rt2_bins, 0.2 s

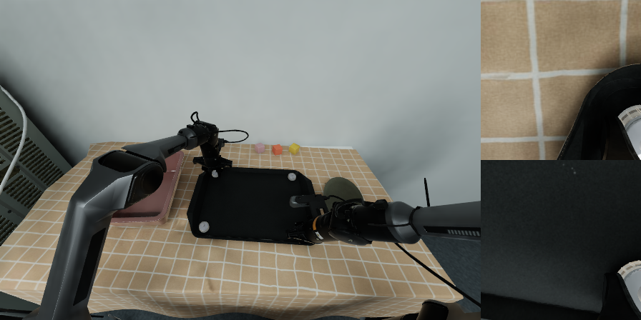R 227 -181 18, 32 4 -95, 10 -100 0, 29. L 477 106 18, 16 -2 -99, -14 -99 0, 29. Camera -2 13 534, 73 -1 -68, -1 -100 0

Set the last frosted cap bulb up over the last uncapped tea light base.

0 128 128 127 126 128 128 148 127 128 127 128 130 127 148
